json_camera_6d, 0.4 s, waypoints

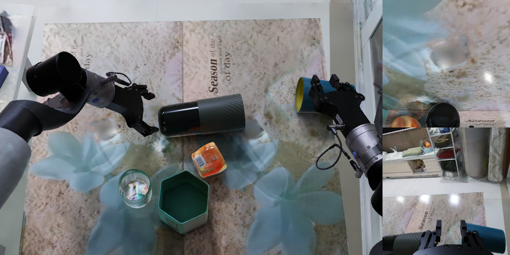R 245 -80 948, -25 -69 68, 96 -6 28, 32. L -87 -32 1098, 56 24 79, -13 -92 36, 70. Camera 1077, 0 -38 -93
{"right": {"position": [0.245, -0.080, 0.948], "rotation": [0.154, -0.725, -0.671, 0.957, -0.060, 0.284], "gripper": 0.032}, "left": {"position": [-0.087, -0.032, 1.098], "rotation": [-0.816, 0.305, 0.490, -0.126, -0.923, 0.364], "gripper": 0.070}}

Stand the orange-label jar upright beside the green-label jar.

{"right": {"position": [0.223, -0.061, 0.969], "rotation": [0.292, -0.780, -0.554, 0.894, 0.016, 0.448], "gripper": 0.032}, "left": {"position": [-0.126, -0.082, 1.089], "rotation": [-0.838, 0.318, 0.443, -0.222, -0.941, 0.256], "gripper": 0.071}}
